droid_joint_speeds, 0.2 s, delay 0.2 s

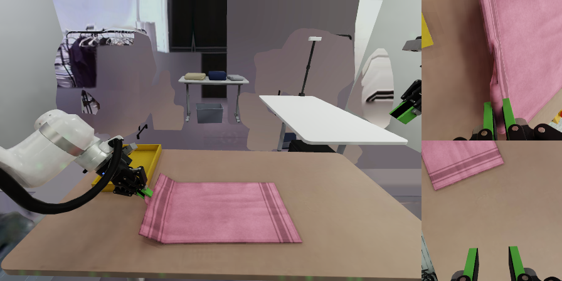R joints 22 -35 -32 -125 10 101 -75, 416 -446 344, 17 44 -88, 93 -36 0, 35. L joints -10 -6 7 -147 -54 127 40, 426 260 62, -1 -66 -75, 0 -75 66, 12. Camera -46 64 498, 89 -2 -45, -1 -100 2

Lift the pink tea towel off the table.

[0.00, 0.00, 0.00, 0.00, 0.00, 0.00, 0.00, 0.59, 0.00, 0.01, -0.01, 0.02, 0.03, -0.01, -0.03, 0.96]
